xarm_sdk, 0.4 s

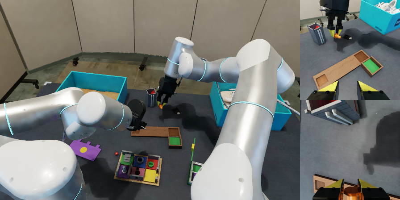R 884 -29 114, -19 27 -94, 14 -95 -30, 21. L 635 57 216, 59 -35 -73, -52 -86 -1, 27. Camera 15 -3 911, 75 3 -66, 7 -100 4
right.set_servo_cartesian([884.1, -28.5, 114.4, -162.6, 8.2, 10.8])
right.set_gripper_position(212)
left.set_servo_cartesian([635.0, 57.1, 216.3, -179.5, -43.2, -31.4])
left.set_gripper_position(268)

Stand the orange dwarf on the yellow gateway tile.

right.set_servo_cartesian([784.7, 0.1, 151.8, -167.0, 24.4, -8.7])
right.set_gripper_position(112)
left.set_servo_cartesian([651.1, 51.8, 231.4, -180.5, -48.1, -30.2])
left.set_gripper_position(279)
